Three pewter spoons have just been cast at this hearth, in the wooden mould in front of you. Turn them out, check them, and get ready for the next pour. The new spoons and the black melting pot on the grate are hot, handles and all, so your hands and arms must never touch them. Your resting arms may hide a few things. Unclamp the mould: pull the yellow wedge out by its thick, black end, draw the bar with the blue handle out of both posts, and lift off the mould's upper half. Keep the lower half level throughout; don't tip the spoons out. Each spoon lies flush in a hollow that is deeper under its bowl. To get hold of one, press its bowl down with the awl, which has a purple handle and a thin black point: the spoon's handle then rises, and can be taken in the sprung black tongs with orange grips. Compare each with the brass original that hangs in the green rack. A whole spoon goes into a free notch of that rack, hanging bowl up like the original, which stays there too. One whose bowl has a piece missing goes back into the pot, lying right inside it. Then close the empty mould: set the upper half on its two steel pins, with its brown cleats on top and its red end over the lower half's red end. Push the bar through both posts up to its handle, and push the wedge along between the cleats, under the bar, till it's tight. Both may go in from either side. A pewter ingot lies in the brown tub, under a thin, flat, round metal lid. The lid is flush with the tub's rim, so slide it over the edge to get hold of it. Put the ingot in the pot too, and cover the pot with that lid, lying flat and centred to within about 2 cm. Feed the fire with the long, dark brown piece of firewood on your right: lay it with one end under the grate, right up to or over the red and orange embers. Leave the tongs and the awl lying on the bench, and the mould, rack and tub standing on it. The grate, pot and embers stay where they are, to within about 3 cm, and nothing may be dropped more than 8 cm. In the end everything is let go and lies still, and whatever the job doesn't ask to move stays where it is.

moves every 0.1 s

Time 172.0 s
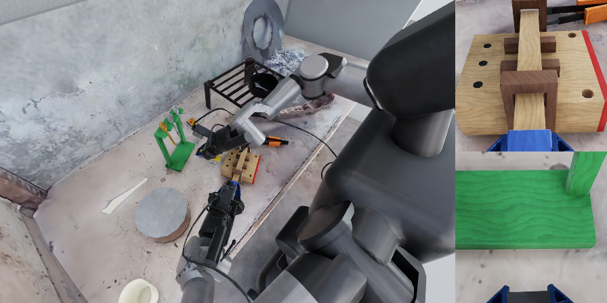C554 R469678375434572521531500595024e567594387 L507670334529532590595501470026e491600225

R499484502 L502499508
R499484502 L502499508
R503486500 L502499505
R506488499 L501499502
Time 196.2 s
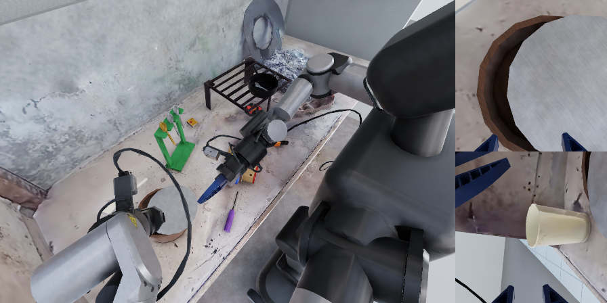C554 R481638302427522435507596526018e576600395 L445638294483586548595501532040e500579213

R491502494490514501500e497521490
R492508500492515499500e497519489
R495514504494516498500e497518489
R498520506496516496500e497517489
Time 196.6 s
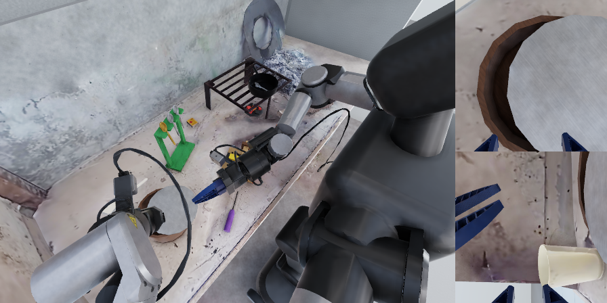C554 R477641304415517450511598514018e576607392 L445638294483586548595501532040e500579213

R501524508499515495500e497516489
R505526508501514494500e498515489
R508528508502512493500e499513490
R510527507502510493500e499512491
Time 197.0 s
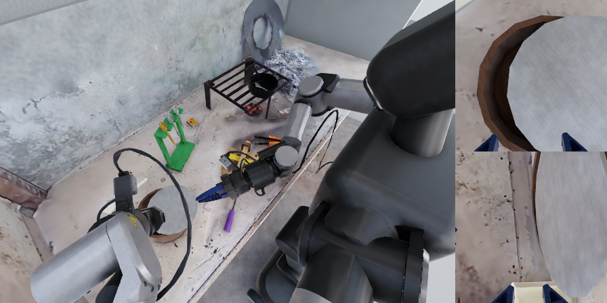C554 R478651309408524470522597511018e575613387 L445638294483586548595501532040e500579213

R511525508503509493500e499510492
R511523506503507493500e499509493
R510518504503505495500e499507494
R508513502502504496500e499505495
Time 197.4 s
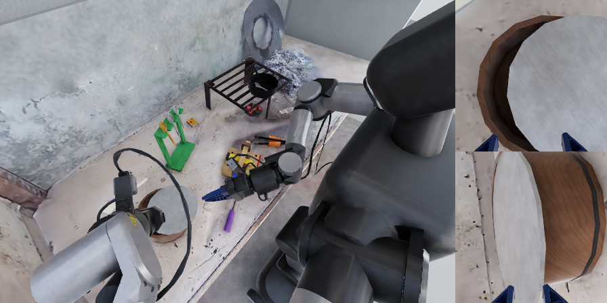C554 R482661313408535483533594512018e575616385 L445638294483586548595501532040e500579213

R506508499501502497500e499504496
R503503498e500502498
R501501498
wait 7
R495502499500500502500
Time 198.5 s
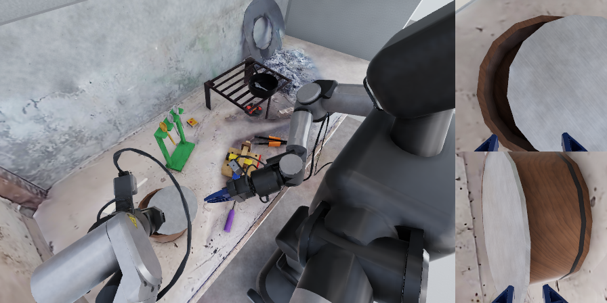C554 R482662313408536485534593512018e575617384 L445638294483586548595501532040e500579213

R491505499500500504500
R490508499499500504500
R490509499499500504500
R490508499499500503500
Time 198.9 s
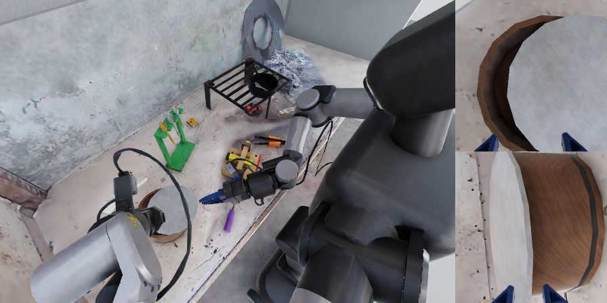C554 R478664312406529484528595511018e575621381 L445638294483586548595501532040e500579213

R491507498499500502500
R491503498
R492501498
R491500499
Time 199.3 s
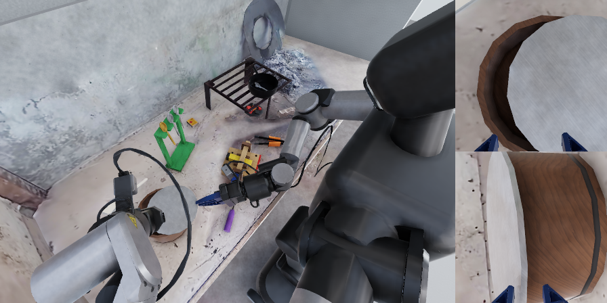C554 R475666312405528484527596511018e575622379 L445638294483586548595501532040e500579213

R491500499
R491499499
R491499498
R494499499500500501492
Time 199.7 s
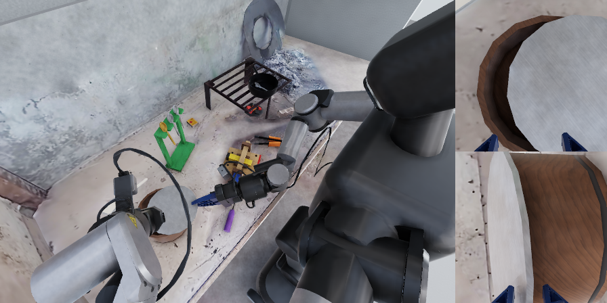C554 R471666311405528484526596511016e573622377 L445638294483586548595501532040e500579213

R498499500500500500492
R500497500499500501494
R500495499498500503500e507508500
R500494500497501504500e508510499
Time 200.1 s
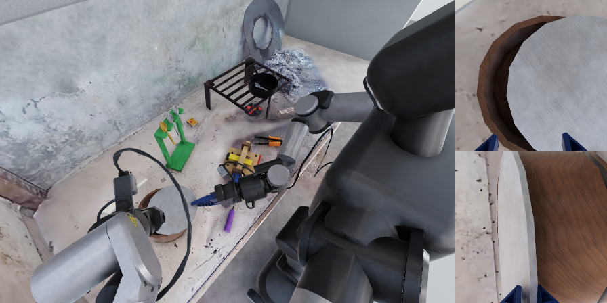C554 R471665311405525483523597509008e574624377 L445638294483586548595501532040e500579213

R500495502497501503500
R499494502498501503492
R499494502498501504492
R500495502498501503495
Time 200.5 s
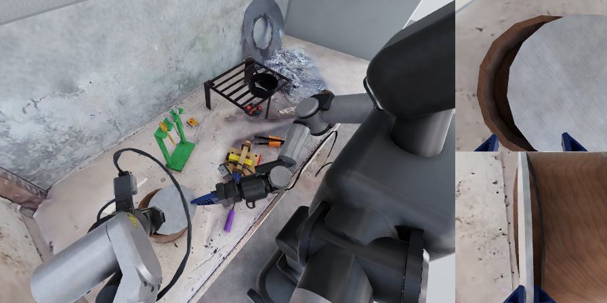C554 R471662311403519484518598506005e576626376 L445638294483586548595501532040e500579213

R500497501498500502500
R500496501
R501497501499500501497
R504493502498500503497
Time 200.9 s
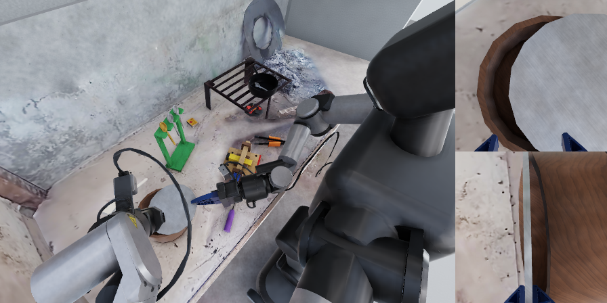C554 R471660311403516483516599504004e577627377 L445638294483586548595501532040e500579213

R507488502498500504497
R508487503499501504497
R508486502499500504497
R505492501
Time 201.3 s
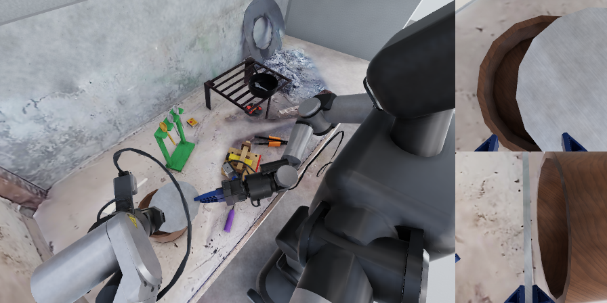C554 R474656311402511483511599502004e579628379 L445638294483586548595501532040e500579213

R505492502500500502497
R507488502499501503497
R505491502e507504503
R506491502500500503497
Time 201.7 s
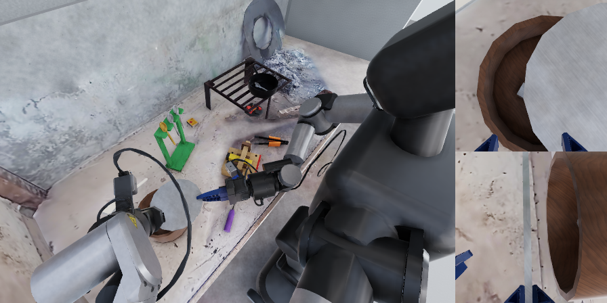C554 R477653312402509484508600502004e581629380 L445638294483586548595501532040e500579213

R507488503499500504497
R505490502
R505491502499500502497
R507488502500500503497
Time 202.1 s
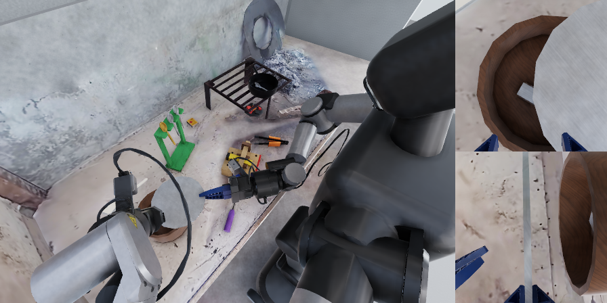C554 R479650312402505483505600500004e583629381 L445638294483586548595501532040e500579213

R505491502
R506491501499500503497
R508488502499500504497
R505492502
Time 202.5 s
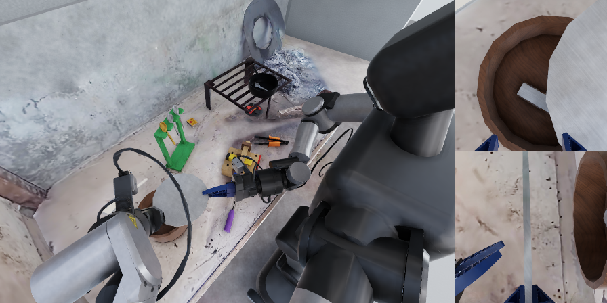C554 R482646313401501483501600500004e585629382 L445638294483586548595501532040e500579213

R501496502
R500498501
R500497501
R500497501
R500498501
R500498501
R500498501
R500498501
R500497501
R500497501
R499498500
hold
R499498500
R500498500
R500498500
R500497501499500500497e502501501
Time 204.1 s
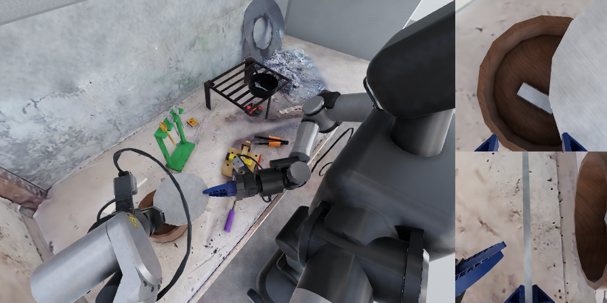C554 R482646313401501483501600500004e586630383 L445638294483586548595501532040e500579213

R500496506497500499497e507503503
R500495514493501498497e516507505
R500492523491502498497e525511507
R502489530489502498497e533513508
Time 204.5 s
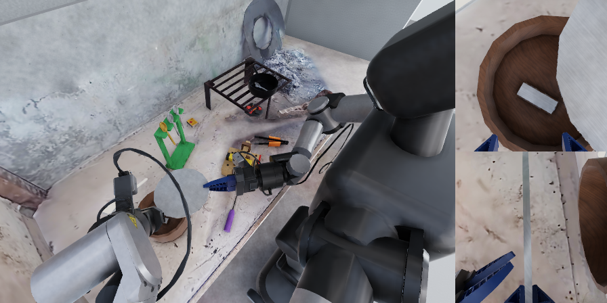C554 R482643319401502484503599490004e593633385 L445638294483586548595501532040e500579213

R505487540488503499497e541513509
R509484548488503500497e548513508
R515482555490503502497e554511507
R523480560492504503497e559507505
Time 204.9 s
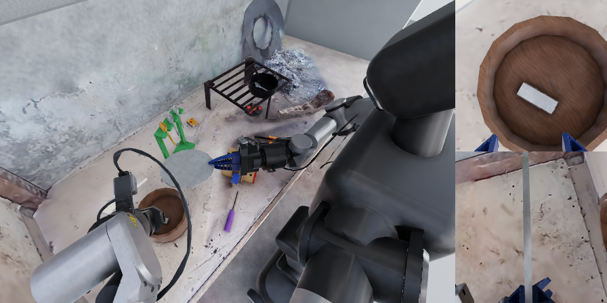C554 R487637338401498486502597475004e613637388 L445638294483586548595501532040e500579213

R530481561495503503497e562502503
R537480556498501504497e564497501
R543480550502500504497e563491498
R548481540506499503497e561486496
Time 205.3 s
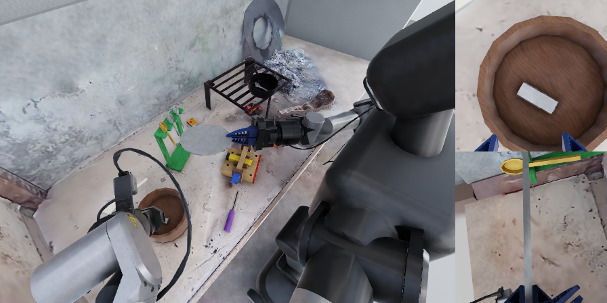C554 R503629358401493486497597475004e637635388 L445638294483586548595501532040e500579213

R550482529508497502497e558480495
R548485516510495501497e551477495
R545488505511493500497e544475494
R542492496511492499497e538475493
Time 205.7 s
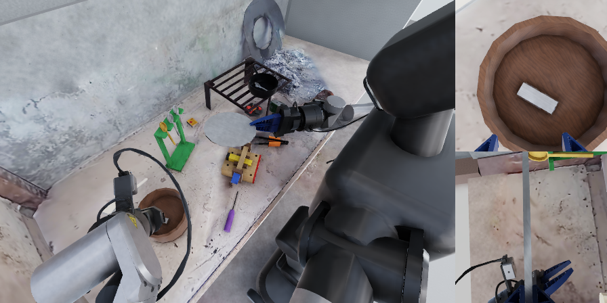C554 R522623363403494477497599489004e657626386 L445638294483586548595501532040e500579213

R536495492510492498497e531476495
R529497489507492497497e523479496
R521498490506494498497e516484498
R513499493504496499497e509490499
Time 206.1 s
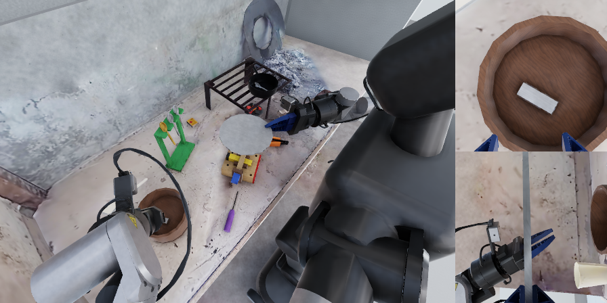C554 R532622359406500467500600500004e666619385 L445638294483586548595501532040e500579213

R506499497e504496499
R502499499
hold
hold
R500498499
R500498499
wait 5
R501501505499502500497e502501497
